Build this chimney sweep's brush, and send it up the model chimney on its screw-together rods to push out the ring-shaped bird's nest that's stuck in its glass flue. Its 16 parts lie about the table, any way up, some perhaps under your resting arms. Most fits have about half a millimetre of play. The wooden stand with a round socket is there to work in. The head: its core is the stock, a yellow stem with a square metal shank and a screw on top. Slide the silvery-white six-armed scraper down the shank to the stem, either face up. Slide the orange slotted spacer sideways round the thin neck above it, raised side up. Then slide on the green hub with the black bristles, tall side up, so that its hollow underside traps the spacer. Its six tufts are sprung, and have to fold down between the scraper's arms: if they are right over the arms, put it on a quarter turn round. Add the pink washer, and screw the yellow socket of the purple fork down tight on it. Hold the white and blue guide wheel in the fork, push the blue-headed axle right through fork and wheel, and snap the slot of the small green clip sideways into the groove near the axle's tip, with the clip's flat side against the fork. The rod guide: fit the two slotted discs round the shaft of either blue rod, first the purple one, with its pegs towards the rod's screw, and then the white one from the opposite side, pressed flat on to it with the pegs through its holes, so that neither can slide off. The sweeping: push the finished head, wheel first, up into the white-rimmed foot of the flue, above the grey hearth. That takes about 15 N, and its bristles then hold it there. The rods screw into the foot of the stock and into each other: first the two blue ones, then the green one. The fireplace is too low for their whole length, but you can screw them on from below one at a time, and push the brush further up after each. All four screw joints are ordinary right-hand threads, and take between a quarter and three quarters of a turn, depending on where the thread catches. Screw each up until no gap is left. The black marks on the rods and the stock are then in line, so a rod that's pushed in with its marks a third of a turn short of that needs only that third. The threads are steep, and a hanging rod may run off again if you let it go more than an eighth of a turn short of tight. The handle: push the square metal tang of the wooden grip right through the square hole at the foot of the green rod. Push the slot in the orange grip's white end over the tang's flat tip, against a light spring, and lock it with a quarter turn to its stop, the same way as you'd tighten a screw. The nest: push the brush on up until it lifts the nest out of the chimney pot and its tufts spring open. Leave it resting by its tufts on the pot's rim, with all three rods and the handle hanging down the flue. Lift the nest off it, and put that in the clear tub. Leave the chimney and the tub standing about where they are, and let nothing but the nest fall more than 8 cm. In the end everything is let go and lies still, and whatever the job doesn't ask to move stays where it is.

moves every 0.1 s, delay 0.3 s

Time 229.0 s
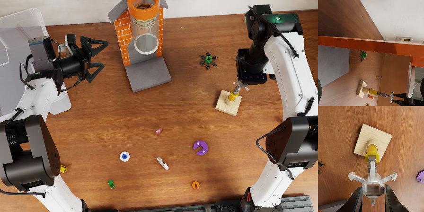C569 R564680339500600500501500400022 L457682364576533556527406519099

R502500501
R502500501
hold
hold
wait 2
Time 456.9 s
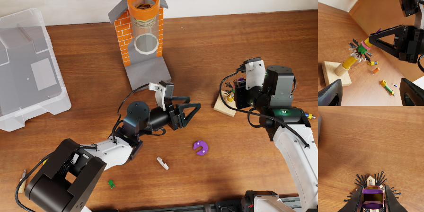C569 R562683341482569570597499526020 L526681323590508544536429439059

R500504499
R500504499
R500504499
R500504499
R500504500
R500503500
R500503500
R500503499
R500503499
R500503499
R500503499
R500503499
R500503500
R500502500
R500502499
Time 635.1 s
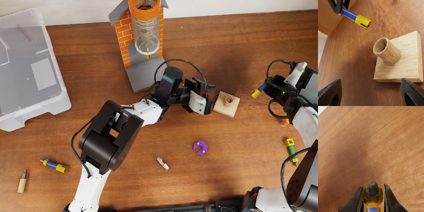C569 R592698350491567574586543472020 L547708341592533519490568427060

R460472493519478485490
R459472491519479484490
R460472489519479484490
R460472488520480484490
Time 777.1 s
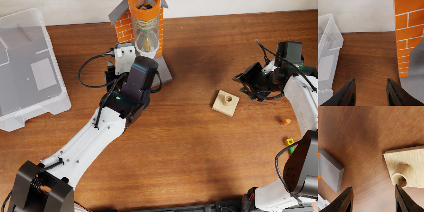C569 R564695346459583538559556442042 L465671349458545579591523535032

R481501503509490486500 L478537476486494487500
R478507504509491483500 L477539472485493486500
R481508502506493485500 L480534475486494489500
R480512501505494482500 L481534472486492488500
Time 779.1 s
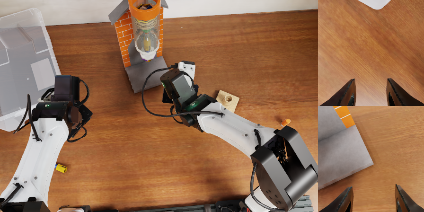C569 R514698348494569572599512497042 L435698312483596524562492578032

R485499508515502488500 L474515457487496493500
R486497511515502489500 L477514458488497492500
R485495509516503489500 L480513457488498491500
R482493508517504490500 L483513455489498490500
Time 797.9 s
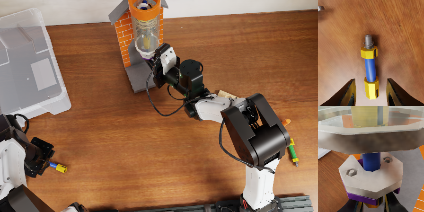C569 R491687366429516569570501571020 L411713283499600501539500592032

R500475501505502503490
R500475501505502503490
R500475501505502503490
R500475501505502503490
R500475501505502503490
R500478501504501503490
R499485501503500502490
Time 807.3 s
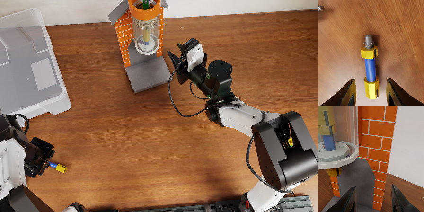C569 R514675366440511579579492561035 L411713283499600501539500592032

R589527504487516482500
R592525495486516482500
R593525485484515482500
R592525475482514483500
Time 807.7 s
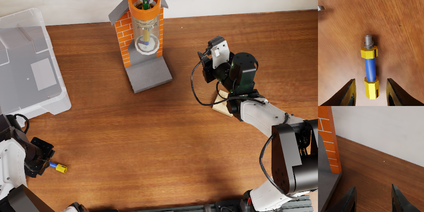C569 R540684370459533585587486547035 L411713283499600501539500592032

R590524466481514484500
R584522457480512486500
R577519449479511488500
R570516442479510490500
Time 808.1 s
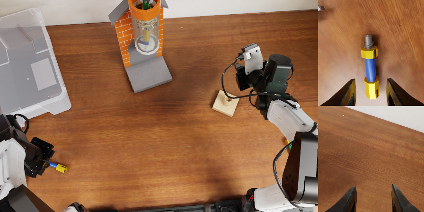C569 R572694363482556580592481534035 L411713283499600501539500592032

R560513438479508493500
R551510435480507495500
R541508435481506498500
R531506436482504500500
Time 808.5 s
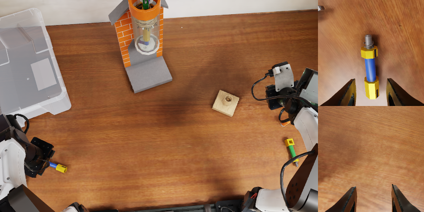C569 R598701343499577564595480525035 L411713283499600501539500592032

R522504438483503502500
R515502443484502503500
R510500448486502503500
R505499455488502504500
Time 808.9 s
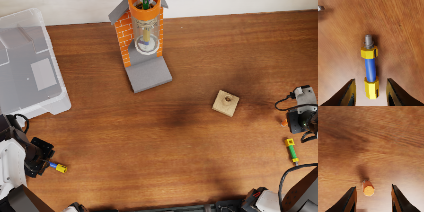C569 R611705320503589545597487519035 L411713283499600501539500592032

R502498460490501504500
R499498468492500504500
R499498476494500504500
R498499484495499503500
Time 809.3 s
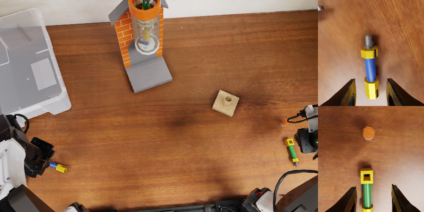C569 R613705302500595532599495515035 L411713283499600501539500592032

R499500491496499502500
R499500495497499502500
R499500495497500502500
R499500496497500502500
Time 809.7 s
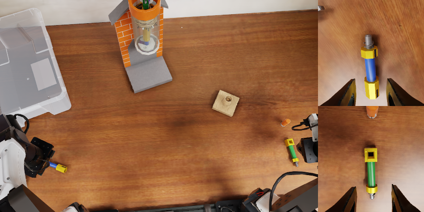C569 R613704296498596528599498515035 L411713283499600501539500592032

R498500496497500502500
R498500496497500502500
R498500496497500502500
R498501496497500502500
R498501496497500503500
R499501497498500502500
R499501497
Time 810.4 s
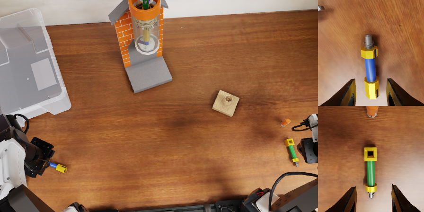C569 R613704295498596527599497515035 L411713283499600501539500592032

R499502497498501502500
R499502497498501502500
R499502497498501502500
R499502497498501502500 L500499500
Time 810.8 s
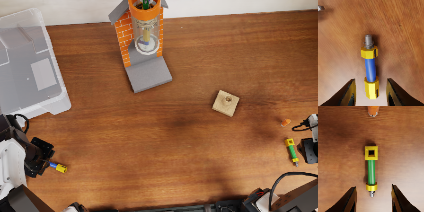C569 R613704295498596527599498515035 L411713283499600501539500592032

R499502497498501502500 L499499502501501500500
R499501498 L499499503
R500501498 L499499503
L499499502
R500502499 L499499502
R499502500 L499499502
R499502500 L499499502
R500502500 L499499502
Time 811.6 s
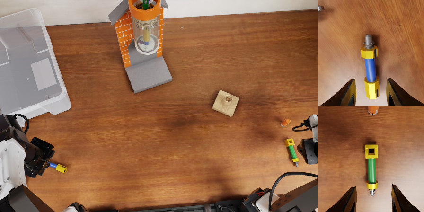C569 R613703294498596526599498515035 L411713283499600501539500592032

R500502500 L499499502
R499502500 L499499502
R499502500 L499499502
R499502500 L499498502
R499502500 L499498502
R499503500 L499498502
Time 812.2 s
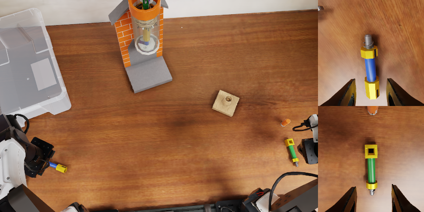C569 R613703295498597526599498515035 L412713283500600501540500592032

R499503500 L499498502
R499502500 L499498502
R499502500 L499498502
R499502500 L498498502
L500506501500498501500
L501513500500497501500
L502514499500497500500
L506517494498497499500
L507518493498496499500
L507518492498496499500
L507517492498497499500
L507514493498498499500
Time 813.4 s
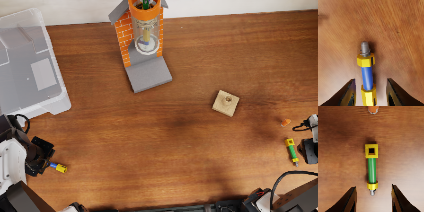C569 R613704294497597526599499515035 L410716285498600503538498593032

L507514493497498499500
L506514494497498499500
L506516493498498499500
L506513493
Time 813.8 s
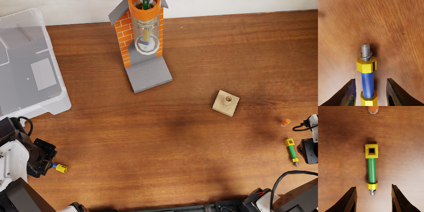C569 R613704294497597526599499515035 L411718284498600503536498593032

L507510492497499499500
L506507494
L505507494
L505506494
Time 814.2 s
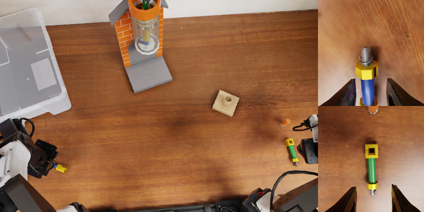C569 R613704294497597526599499515035 L411721284498600503536498593032

L505506494
L505506495
L505506495
L505506495
L505505495
L505505495
L505505495
L505505495
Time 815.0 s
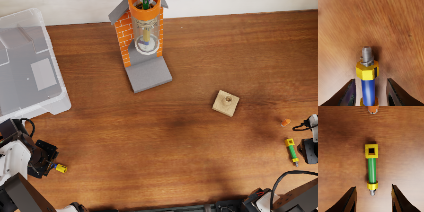C569 R613704294497597526599499515035 L411721284499600502535499594032

L505505496
L504504496
L504504496
L504504496
L504504496
L504504496
L503503498
L502502499
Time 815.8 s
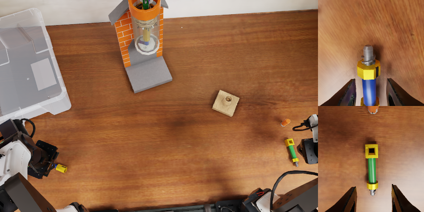C569 R613704294497597526599499515035 L411722284499600502535499594032

hold
hold
hold
hold
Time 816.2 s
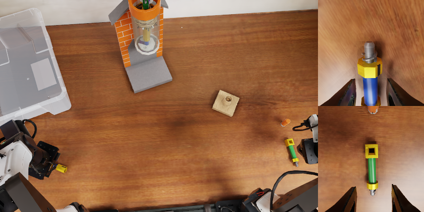C569 R613704294497597525599499514035 L412722283500600501535499594032

L500500499500500500476
L500500499500500500476
L500500500500500500490
hold
hold
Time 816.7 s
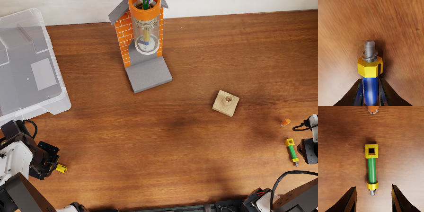C569 R613704294497597525599499514035 L413723283500600501535499594015

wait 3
L501486501501501500490
L502473502502502499490
L509466513508507497490
L510463531517513497490
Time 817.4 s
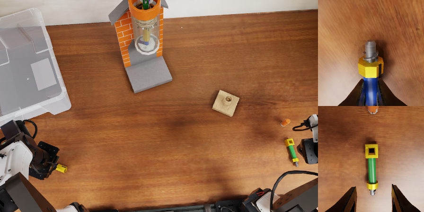C569 R613704294497597525599499514035 L413723283500600501535500594013

L518469537521518495490
L524476536521520492490
L527478534521521491490
L529479532522521491490
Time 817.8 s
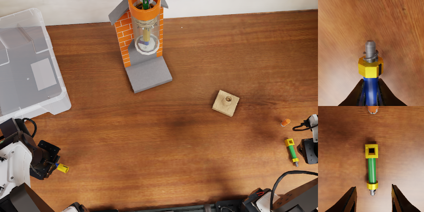C569 R613704294497597525599499514035 L417717284504600504540495591012

L530478531523522492490
L532479527522522492490
L534481522521522491490
L535481520521522491490
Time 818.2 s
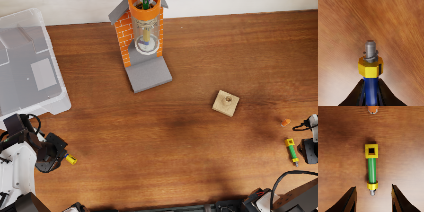C569 R613704294497597525599499514035 L425713292515597519556476580012

L535479521522522491490
L535478523522523492490
L533476528523522493490
L532475533523521494490
